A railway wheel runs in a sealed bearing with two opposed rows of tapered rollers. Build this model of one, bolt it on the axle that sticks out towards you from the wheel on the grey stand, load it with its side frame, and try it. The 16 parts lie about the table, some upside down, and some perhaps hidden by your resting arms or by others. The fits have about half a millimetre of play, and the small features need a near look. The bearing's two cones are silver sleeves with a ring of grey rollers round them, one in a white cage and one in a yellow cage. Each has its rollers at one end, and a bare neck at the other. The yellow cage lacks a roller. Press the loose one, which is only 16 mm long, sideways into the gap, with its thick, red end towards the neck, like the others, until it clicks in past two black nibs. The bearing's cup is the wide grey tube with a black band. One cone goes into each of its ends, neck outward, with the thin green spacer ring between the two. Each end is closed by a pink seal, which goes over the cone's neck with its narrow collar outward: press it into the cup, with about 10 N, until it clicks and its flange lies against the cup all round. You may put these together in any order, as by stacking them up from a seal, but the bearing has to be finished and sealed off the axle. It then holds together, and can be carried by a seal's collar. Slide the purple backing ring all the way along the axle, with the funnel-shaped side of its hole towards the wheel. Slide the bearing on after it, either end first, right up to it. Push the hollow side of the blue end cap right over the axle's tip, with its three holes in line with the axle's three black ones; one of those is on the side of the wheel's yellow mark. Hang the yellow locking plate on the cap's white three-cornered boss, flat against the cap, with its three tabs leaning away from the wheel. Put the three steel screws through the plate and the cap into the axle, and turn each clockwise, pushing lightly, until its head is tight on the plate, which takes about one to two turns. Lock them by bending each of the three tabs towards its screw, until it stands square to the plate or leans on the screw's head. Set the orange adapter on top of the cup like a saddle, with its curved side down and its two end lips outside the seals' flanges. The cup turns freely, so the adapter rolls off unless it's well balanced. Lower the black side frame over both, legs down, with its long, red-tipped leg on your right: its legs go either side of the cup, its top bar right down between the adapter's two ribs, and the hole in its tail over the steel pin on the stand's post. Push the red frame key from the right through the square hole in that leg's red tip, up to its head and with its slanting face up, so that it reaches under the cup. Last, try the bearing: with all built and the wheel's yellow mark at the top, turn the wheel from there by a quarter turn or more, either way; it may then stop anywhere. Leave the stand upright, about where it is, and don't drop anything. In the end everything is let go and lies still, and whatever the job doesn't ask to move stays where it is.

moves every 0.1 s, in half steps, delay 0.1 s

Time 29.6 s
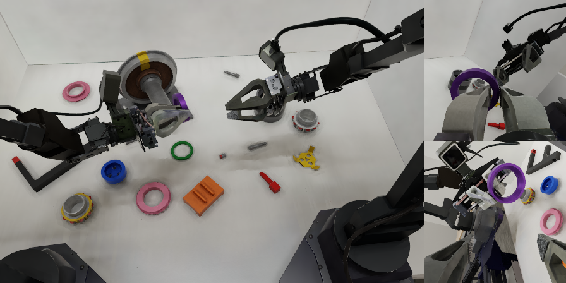C556 R509619347405522476511591540067 L488618349589511545455544578011

R570514505495504455500 L492536541490476537490
R571514509495506455500 L498540554491476535490
R573514511496510457500 L507544562491476535490
R573514513496514457500 L512548565489478535490
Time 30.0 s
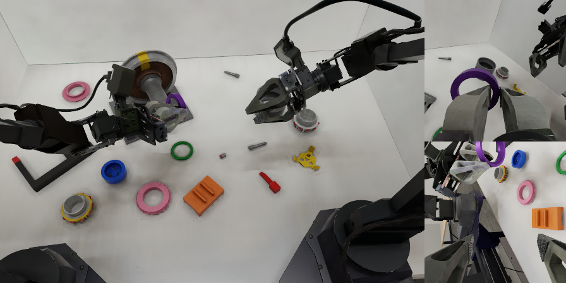C556 R522622347414545475536587534067 L486625356576533556435536567011

R575512515498516457500 L518554555485480534490
R576510518498518457500 L519556549483480534490
R578508518500520458500 L521556538481480533490
R580504520502522460500 L522556526479482533490
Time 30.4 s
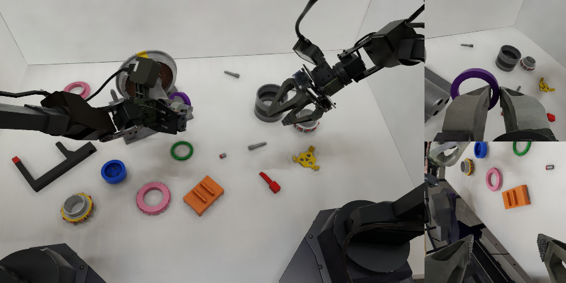C556 R535624347427566481560575527067 L487635365559553561420527554011

R580502518502524460500 L527554510475486533490
R582500521502526460500 L526552500473486532491
R582498519502528462500 L532548487473490530490
R584494521503528464500 L534544477471492528490
